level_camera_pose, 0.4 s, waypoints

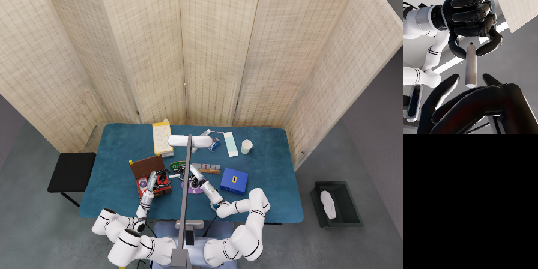R -111 1126 493, -91 -28 -30, -22 -30 93, 13, tips -20 104 108, -41 117 135, -43 79 93, -54 79 74, -68 84 61. L -148 1123 483, 93 -37 -6, -16 -53 83, 30, tips 31 94 119, 53 121 135, 49 78 87, 63 78 74, 72 83 55. Camera 1402, 2 83 56, 100 -2 0
R472782373409472470478470593013t500500500i500500500m500500500r500500500l500500500 L463781371593463494484447583030t500500500i500500500m500500500r500500500l500500500

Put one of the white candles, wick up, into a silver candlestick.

R472782373409472470478470593000 L462781370593463494484447583031i500501500
